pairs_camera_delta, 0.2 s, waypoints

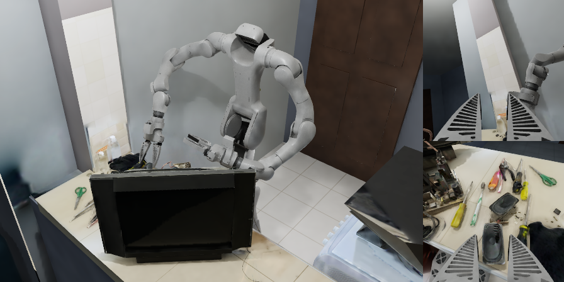R -327 112 2109, -22 98 2, -93 -21 31, 65. L -105 -10 1898, -89 -43 12, 27 -31 91, 55. Camera 1347, 0 -83 -56

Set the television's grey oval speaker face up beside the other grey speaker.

R: position x=+4 y=-12 z=+2 rotation rx=+0.6 ry=+0.0 rz=-0.2 grip=+2 | L: position x=+0 y=+0 z=+0 grip=+1
